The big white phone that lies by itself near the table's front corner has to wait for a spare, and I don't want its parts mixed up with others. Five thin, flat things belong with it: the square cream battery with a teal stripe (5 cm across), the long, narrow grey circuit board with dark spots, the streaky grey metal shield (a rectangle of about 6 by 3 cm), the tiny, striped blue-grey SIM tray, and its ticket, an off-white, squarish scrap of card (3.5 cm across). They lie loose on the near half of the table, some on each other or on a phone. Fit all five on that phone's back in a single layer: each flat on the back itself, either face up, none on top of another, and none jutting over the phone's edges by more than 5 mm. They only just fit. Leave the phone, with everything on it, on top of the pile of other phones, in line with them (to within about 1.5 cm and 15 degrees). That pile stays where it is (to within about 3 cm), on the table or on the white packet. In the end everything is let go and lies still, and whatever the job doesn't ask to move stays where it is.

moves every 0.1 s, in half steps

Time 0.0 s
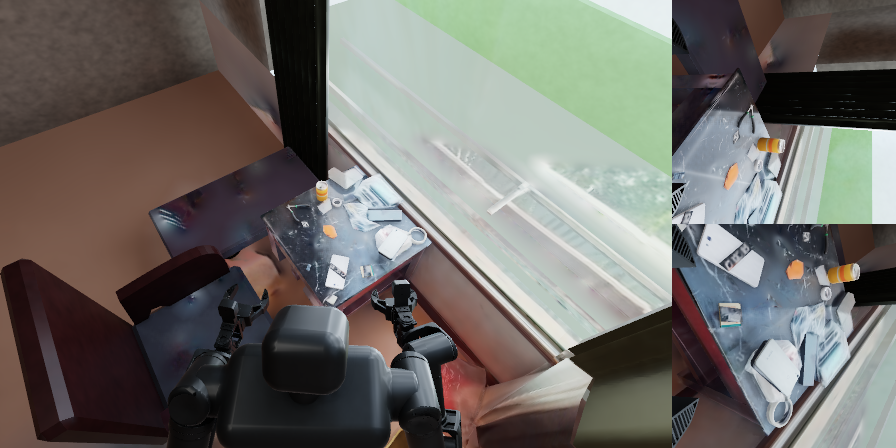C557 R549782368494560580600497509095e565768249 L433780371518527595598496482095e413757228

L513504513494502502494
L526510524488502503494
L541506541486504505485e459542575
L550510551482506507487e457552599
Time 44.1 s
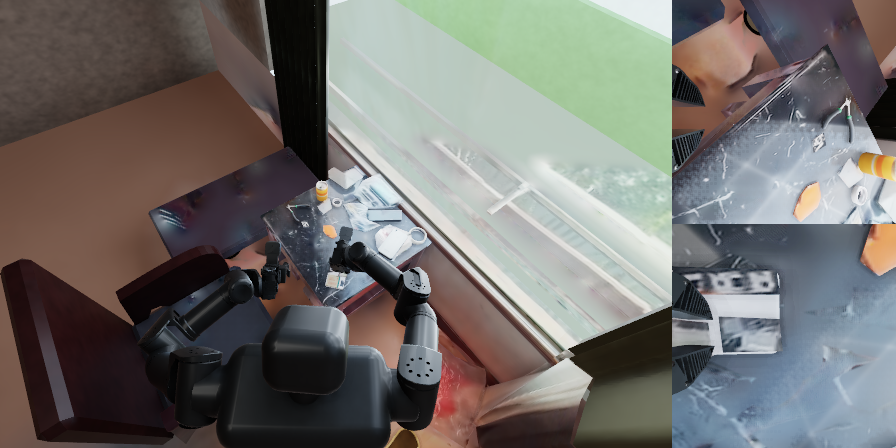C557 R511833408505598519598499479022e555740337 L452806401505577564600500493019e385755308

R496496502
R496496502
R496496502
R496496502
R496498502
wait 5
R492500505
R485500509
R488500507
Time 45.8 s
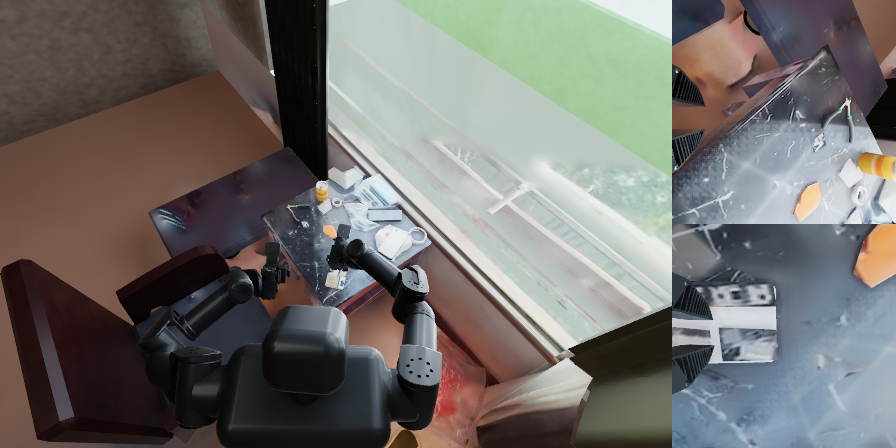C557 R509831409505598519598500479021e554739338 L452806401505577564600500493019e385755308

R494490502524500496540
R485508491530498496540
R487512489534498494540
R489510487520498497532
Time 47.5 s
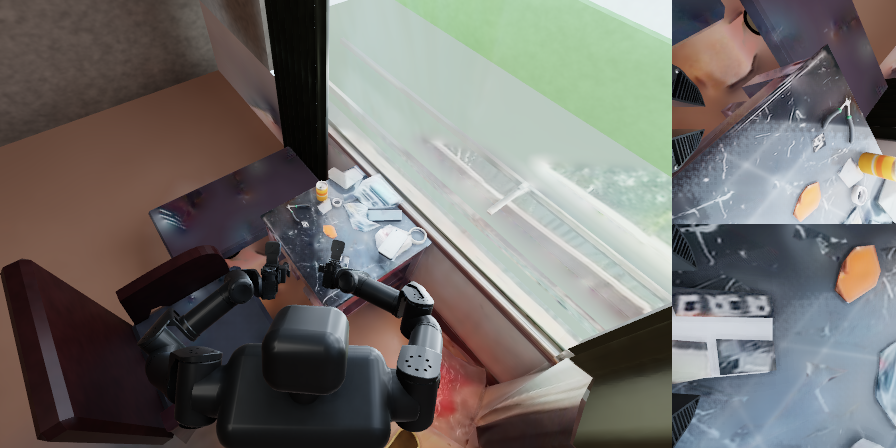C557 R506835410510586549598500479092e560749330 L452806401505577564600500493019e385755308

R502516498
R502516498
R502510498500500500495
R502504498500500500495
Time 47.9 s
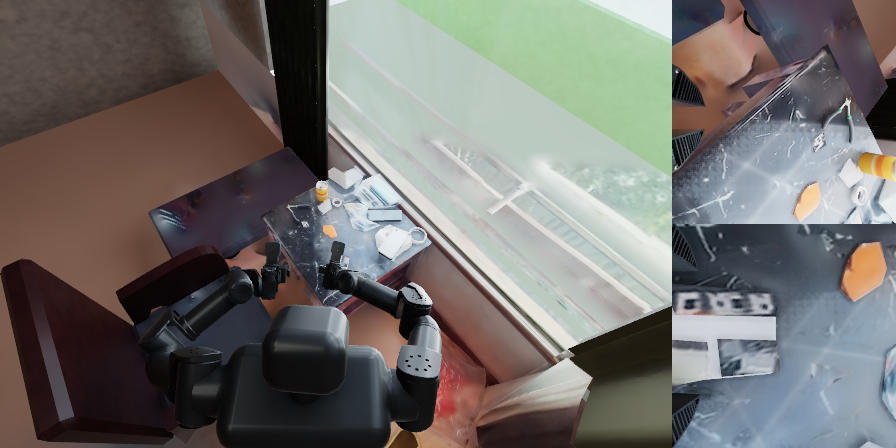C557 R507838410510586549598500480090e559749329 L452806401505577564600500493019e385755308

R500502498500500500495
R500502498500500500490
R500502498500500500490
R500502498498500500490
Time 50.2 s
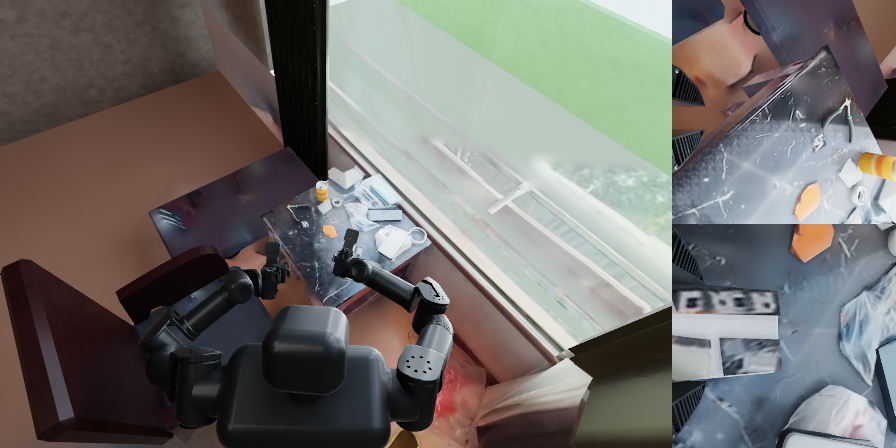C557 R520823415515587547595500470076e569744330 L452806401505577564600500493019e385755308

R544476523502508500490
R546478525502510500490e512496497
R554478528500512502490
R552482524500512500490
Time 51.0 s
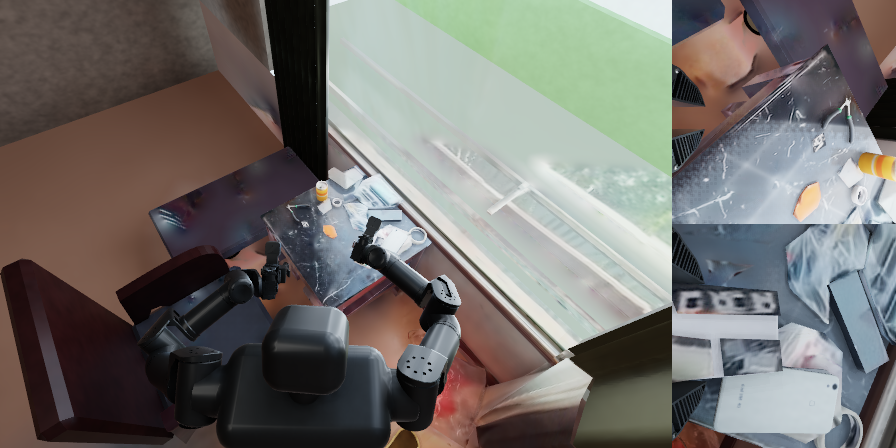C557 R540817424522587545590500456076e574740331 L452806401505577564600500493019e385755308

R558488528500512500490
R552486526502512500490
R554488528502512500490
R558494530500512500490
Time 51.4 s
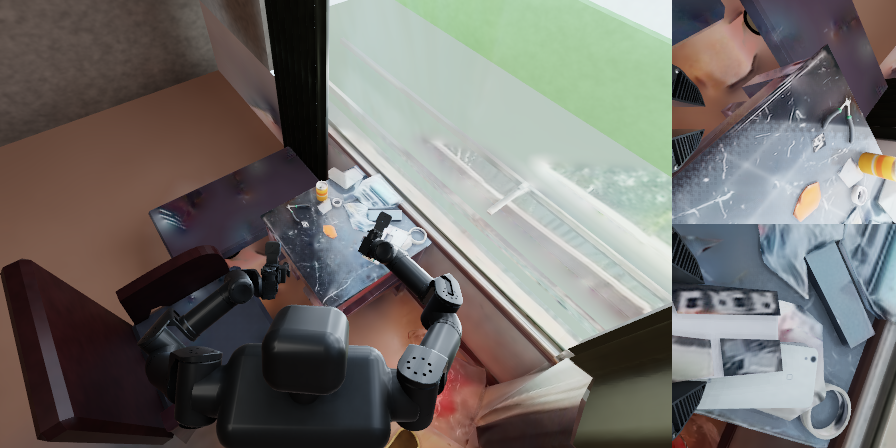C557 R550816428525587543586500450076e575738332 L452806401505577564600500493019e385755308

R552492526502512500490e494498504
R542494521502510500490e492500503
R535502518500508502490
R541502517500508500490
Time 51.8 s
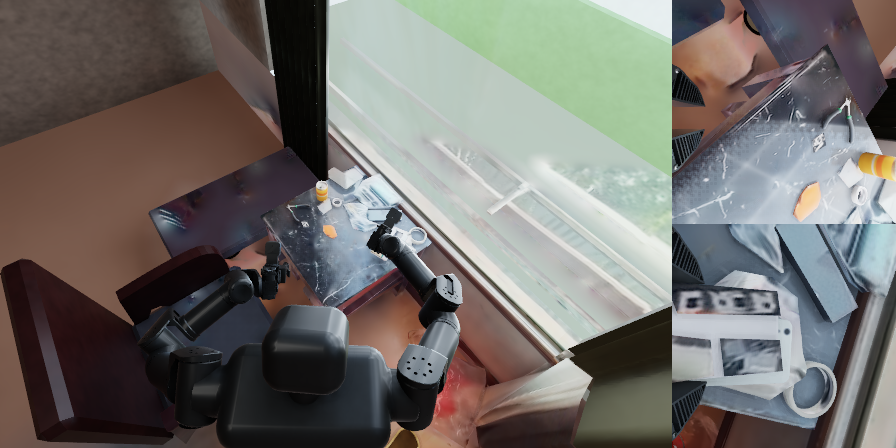C557 R558816432527587541583500445076e574737333 L452806401505577564600500493019e385755308

R527494514500506500490
R517498513500504500490
R515502513502504500490
R519504511502504500490
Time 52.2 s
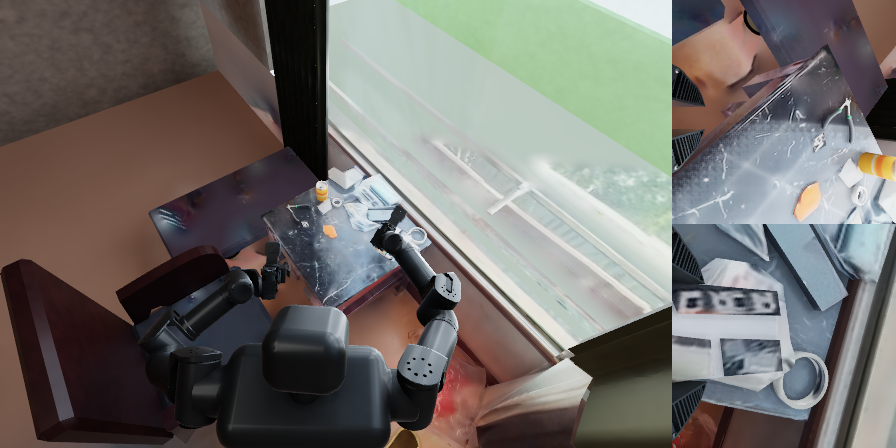C557 R563817434529587541581500442076e572736334 L452806401505577564600500493019e385755308

R517502509500504500490
R515500509
R509504507
R506508504
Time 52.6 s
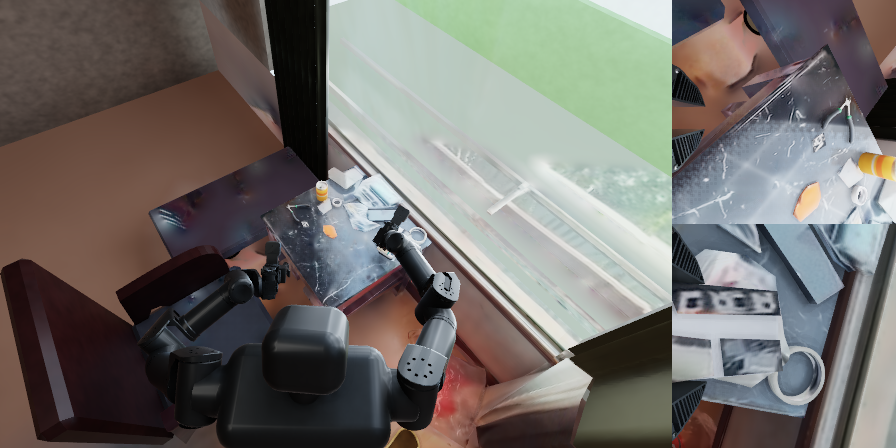C557 R566818435530587540580500440076e571736335 L452806401505577564600500493019e385755308

R504510504500502500490
R502506504
hold
R502496504
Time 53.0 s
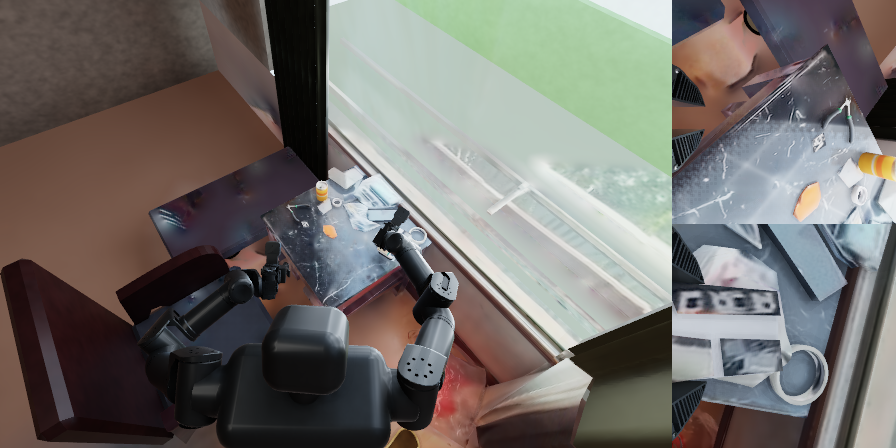C557 R566819435530587539580500440076e569736335 L452806401505577564600500493019e385755308

R500496502
R500498502
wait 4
R500508500
R500518500
R498516498
R500508498
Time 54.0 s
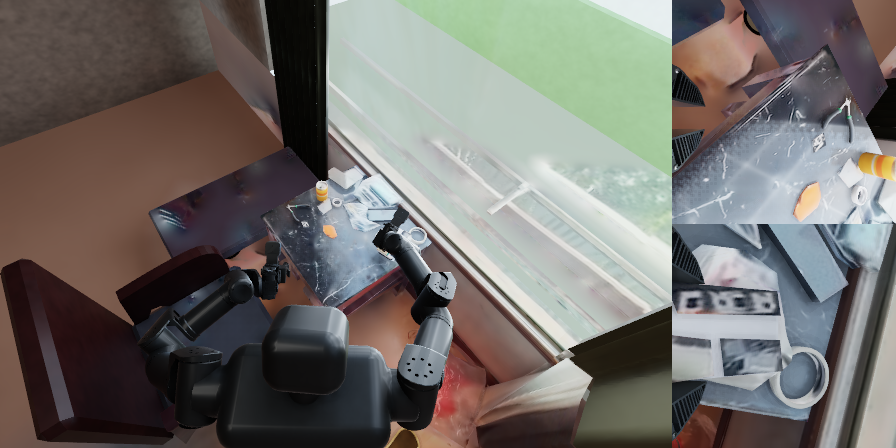C557 R566821436530587540580500440076e568737336 L452806401505577564600500493019e385755308

R500504498500500500515
R500504498500500500515
R498504498500500500512
R500504496500500500506
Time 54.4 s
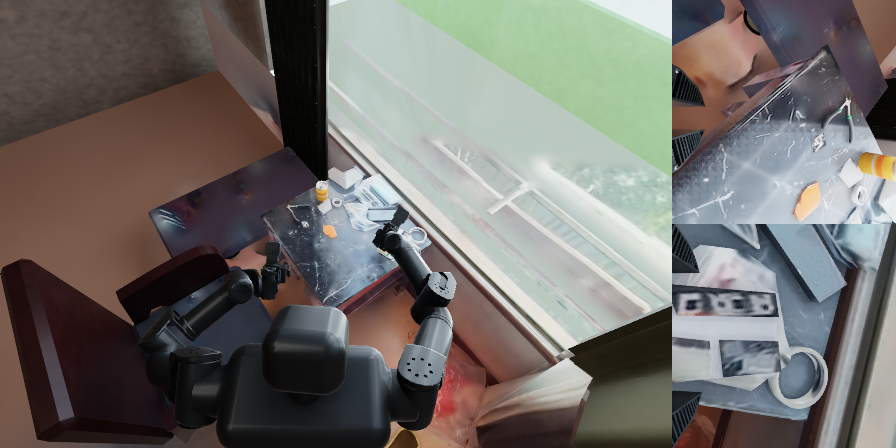C557 R566821436530586540580501439090e568737336 L452806401505577564600500493019e385755308

R500504496
R500502498
hold
hold
R500480500
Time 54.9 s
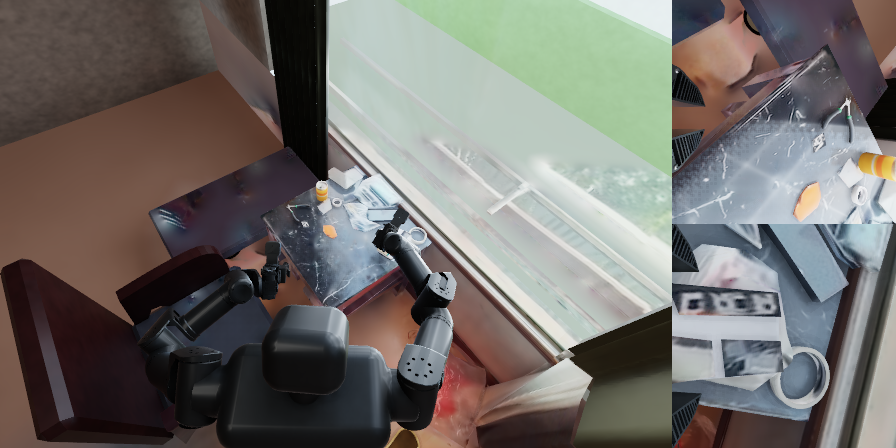C557 R566821436530587540580500439090e569737335 L452806401505577564600500493019e385755308

R500458500
R492432495
R483414489
R477424486
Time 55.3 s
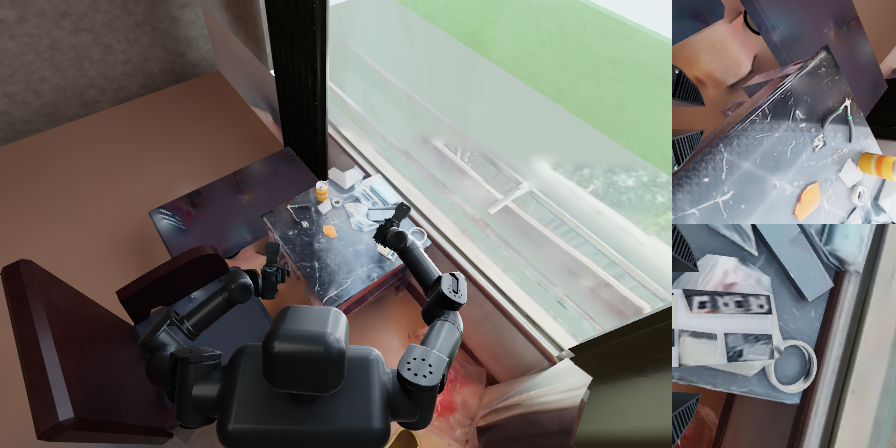C557 R565808433531587539579500439090e576734333 L452806401505577564600500493019e385755308

R477442486
R485472491
R494492496
hold
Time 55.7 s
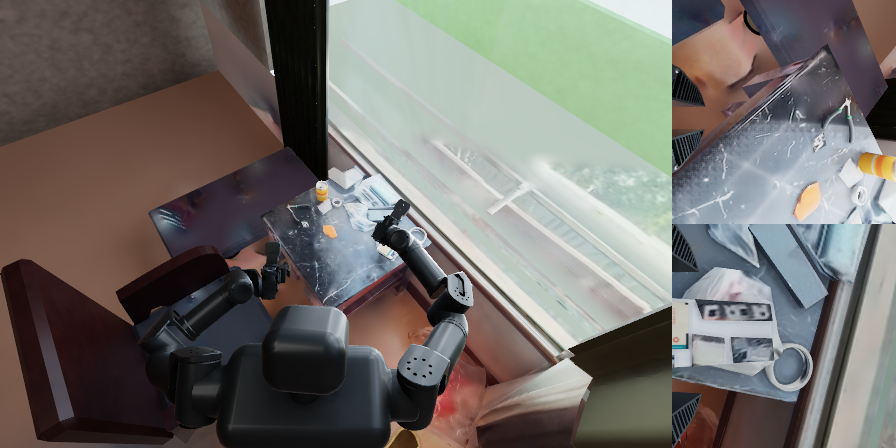C557 R563803432530586540580500440090e579734332 L452806401505577564600500493019e385755308

hold
hold
hold
hold
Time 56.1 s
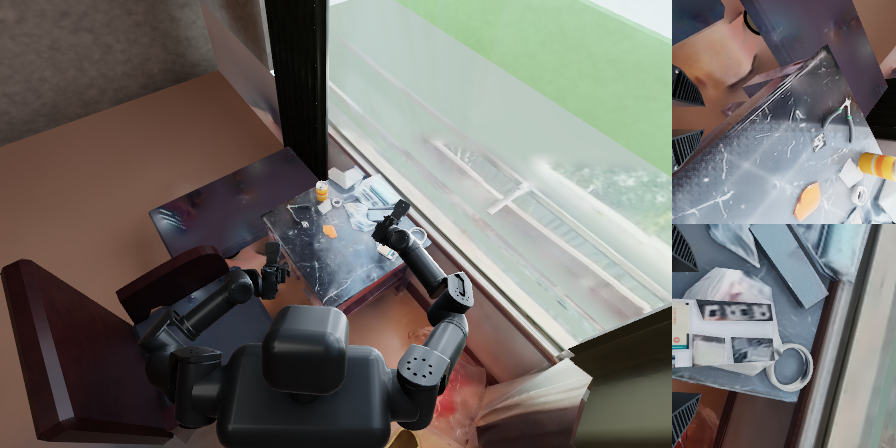C557 R563803432530586540580501440090e579734332 L452806401505577564600500493019e385755308

hold
hold
hold
hold
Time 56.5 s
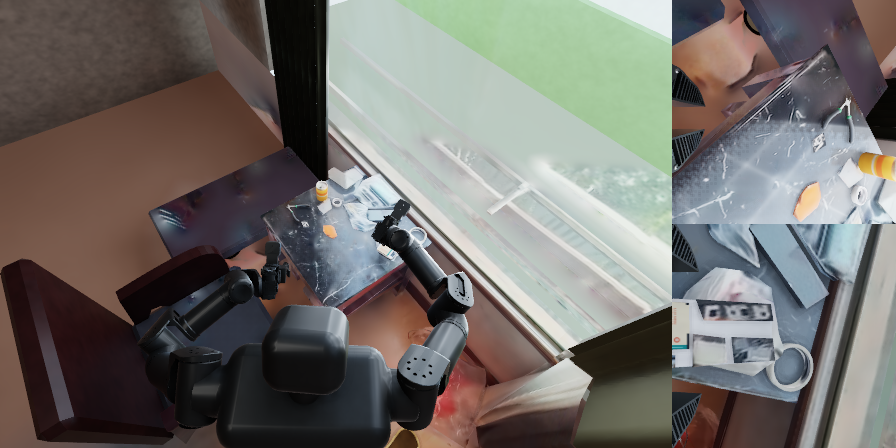C557 R563803432530586540580501440090e579734332 L452806401505577564600500493019e385755308

hold
hold
hold
hold
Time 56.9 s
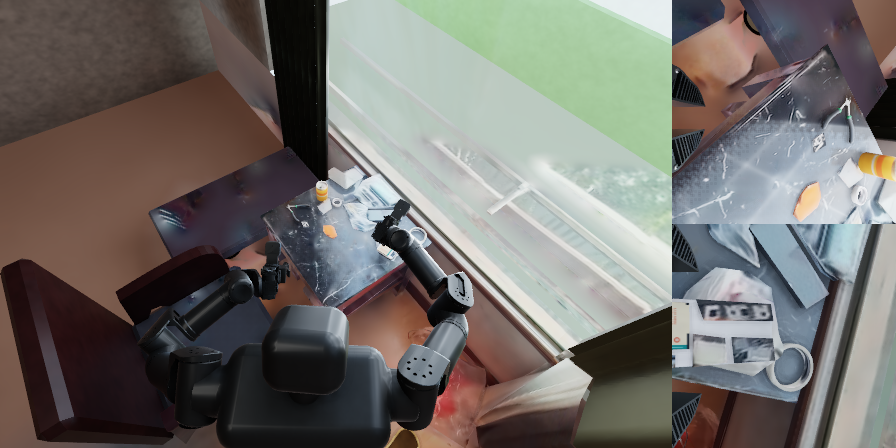C557 R563803432530586540580501440090e579734332 L452806401505577564600500493019e385755308

done
